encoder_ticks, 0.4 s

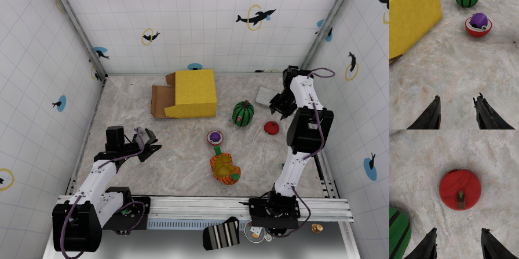R joints -6 118 104 -77 -1 35, 391 -358 115, -1 1 -100, -69 -72 0, 41. L joints -1 54 23 -17 48 37, 233 181 131, 46 -73 -50, -84 -54 1, 32. Camera -165 -14 946, 50 4 -87, 2 -100 -3
1976,3396,3235,1175,2041,2452,41,2039,2664,2313,1860,2590,2474,32

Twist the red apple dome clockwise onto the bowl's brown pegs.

1976,3399,3232,1181,2045,2457,41,2039,2664,2313,1860,2590,2474,32
